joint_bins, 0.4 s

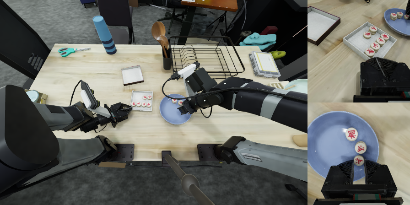R joints 34 77 41 -40 0 -1, 214 -105 27, 19 13 -97, 56 -83 0, 23. L joints 36 86 16 -26 68 88, 206 180 31, 52 -77 -37, -79 -60 13, 0. Camera 21 65 525, 40 -1 -92, 0 -100 2

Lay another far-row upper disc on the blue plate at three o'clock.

128 128 128 128 130 129 99 128 128 128 128 128 128 0
